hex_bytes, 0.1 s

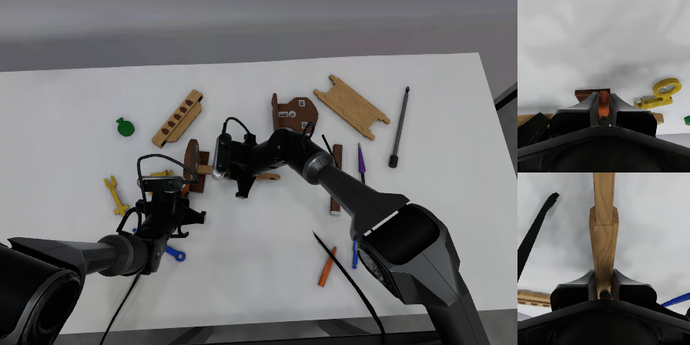R -68 741 246, -56 83 7, -12 0 -99, 18. L -174 741 186, 11 77 63, -98 -1 19, 12. Camera 774, 0 95 31, 100 0 0

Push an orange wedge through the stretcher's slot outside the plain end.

800800800800800800F887E4804817800800800FFF
